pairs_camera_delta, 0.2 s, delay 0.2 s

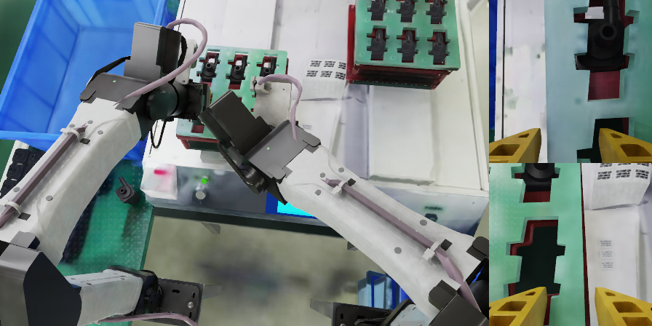R 52 -63 626, 18 -35 92, 98 10 -16, 33. L -108 -127 660, 15 -21 97, 98 12 -13, 39. Camera 880, -6 -33 -94

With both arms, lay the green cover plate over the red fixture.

R: position x=-2 y=-15 z=-52 rotation rx=+2.0 ry=-3.0 rz=+1.3 grip=-1 | L: position x=-8 y=-15 z=-52 rotation rx=+3.2 ry=+0.1 rz=+0.4 grip=-1
